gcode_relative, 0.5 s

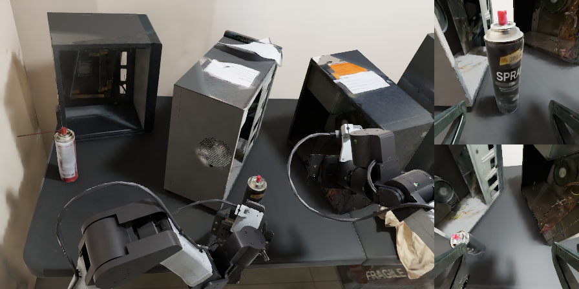R 276 -256 292, 81 -1 -58, -1 -100 0, 98. L 257 -96 111, 87 -42 -25, -44 -90 -1, 94. Camera -258 158 862, 71 -19 -68, -12 -98 15

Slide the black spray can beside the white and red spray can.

T2 G91 G1 X38.3 Y-20.5 Z-6.4 A0.1 B0.3 C-0.2 S84.9
